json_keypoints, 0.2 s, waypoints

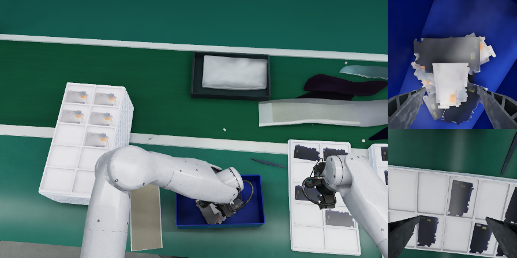R 320 -401 143, 0 0 -100, 100 5 0, 82. L 295 -87 61, -2 -2 -100, 88 47 -3, 67. Camera 74 -14 1277, 37 2 -93, 3 -100 -1
{"right": {"points": [320.4, -401.2, 263.4, 269.4, -403.9, 143.5, 371.3, -399.0, 143.4]}, "left": {"points": [297.2, -84.3, 181.1, 332.8, -66.1, 59.9, 256.2, -107.0, 62.4]}}

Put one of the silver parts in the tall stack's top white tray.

{"right": {"points": [320.2, -401.5, 263.4, 269.3, -404.1, 143.4, 371.2, -399.2, 143.4]}, "left": {"points": [292.8, -86.7, 165.5, 330.7, -65.7, 45.3, 254.0, -108.3, 45.7]}}
